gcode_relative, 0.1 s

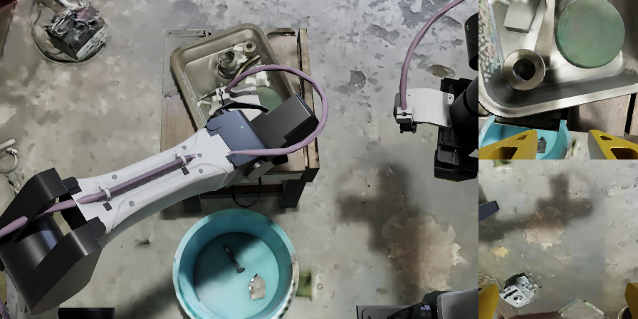R 285 -329 493, -1 -1 -100, 98 -21 -1, 91. L 300 -28 425, 42 -2 -91, 21 -97 12, 33. Camera 16 -4 1201, 32 0 -95, -1 -100 0

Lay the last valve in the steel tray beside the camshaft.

T1 G91 G1 X0.0 Y0.0 Z0.0 A0.0 B0.0 C0.0 S91.2
T2 G91 G1 X-8.8 Y0.8 Z0.3 A0.1 B0.3 C0.3 S33.2
